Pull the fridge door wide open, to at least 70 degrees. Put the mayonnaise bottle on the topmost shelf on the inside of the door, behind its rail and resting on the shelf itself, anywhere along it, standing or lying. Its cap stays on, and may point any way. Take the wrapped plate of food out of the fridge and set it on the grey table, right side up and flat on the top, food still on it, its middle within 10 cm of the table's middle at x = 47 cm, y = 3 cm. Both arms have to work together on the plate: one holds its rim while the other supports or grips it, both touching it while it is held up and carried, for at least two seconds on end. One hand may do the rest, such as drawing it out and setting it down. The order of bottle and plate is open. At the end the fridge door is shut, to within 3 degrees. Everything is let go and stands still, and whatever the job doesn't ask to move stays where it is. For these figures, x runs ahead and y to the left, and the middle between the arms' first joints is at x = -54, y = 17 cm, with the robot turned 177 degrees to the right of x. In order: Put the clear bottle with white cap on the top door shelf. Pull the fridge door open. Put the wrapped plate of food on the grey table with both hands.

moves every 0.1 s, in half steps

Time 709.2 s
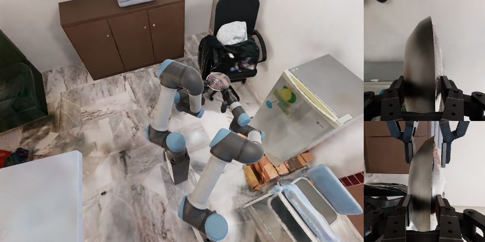C561 R569762462465511593496401510026 L554763474590500544500400500040

R453472527500492500490 L451476521500494500490
R455472528501492499490 L452476523500492500490
R453472530501492499490 L452474523500494500490
R453472530501494499490 L452476523500494500490
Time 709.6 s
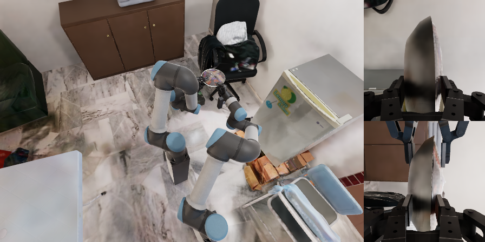C561 R561757467460510591495401509026 L545758478588500548499400500040

R456476527500494500490 L456478521500494500490
R461480523 L460482520
R469484520500496500490 L469486514499496501490
R473486516501496499490 L473488513
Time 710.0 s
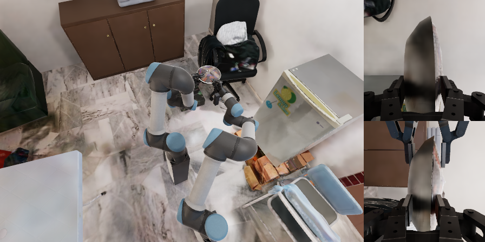C561 R554754471458511590495401509026 L537755482586500551500400500040

R482488513 L480492509
R484492510 L484494507500498500490
R493496507 L493498504
R497498503 L499500501
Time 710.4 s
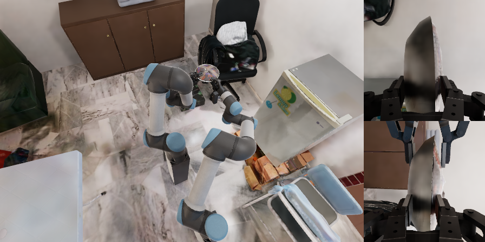C561 R551752473457510590494401509026 L535753483586500552500400500040

R500500503500498500532 L501504499
R500500503500498500532 L501504499
R500500500500498500532 L501504499
R503504500500500500522 L501504499
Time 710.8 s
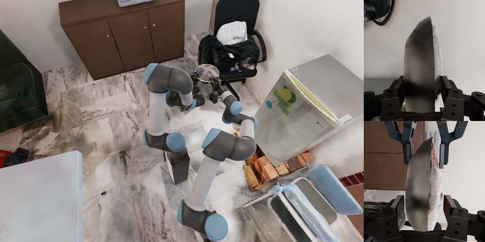C561 R551752473456510589494401509052 L535753483586500552500400500040

R503504500500500500511
R504504501
R503504500
R503504500
R503504500
R503504500
R503504500
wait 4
R506500489
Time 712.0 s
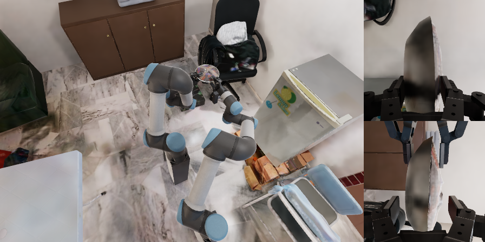C561 R551752472456510589494401509057 L535754483586500552500400500040

R510498479
R524492453
R532488436
R542482415
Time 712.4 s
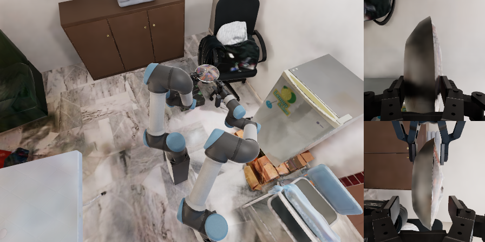C561 R556752464456511589495401509057 L535754483586500552500400500040

R545480406
R545478406 L489498503500496500490
R541480414 L477498506500492500490
R529484436 L453496513500484500490
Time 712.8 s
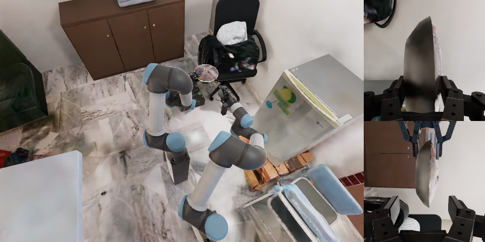C561 R564750448456511589495401509057 L533754483584500554500400501040

R520486455 L436492516500480500490
R508488480 L410488523501470499490
R503490492 L393486526503464500490
R500492500 L370484532501456501490
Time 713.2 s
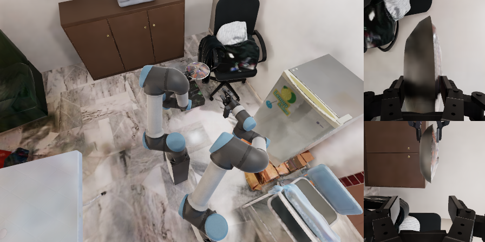C561 R566750444456511589495401509057 L517753488572500569500400501040

R499492499 L357482533500452500490
R499492499 L347482532500450500490
R500494500 L345484526501450499490
L342486515501450501490
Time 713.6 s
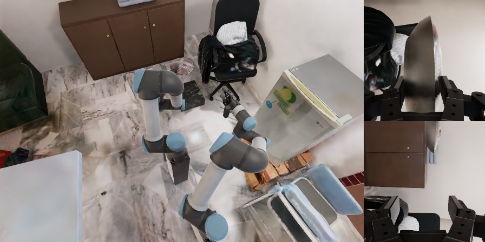C561 R566749444456510589494401509057 L489751493548501588500400501040

L339486506501450499490
L334488491500450500490
L332488482501450499490
L333490467501450501490
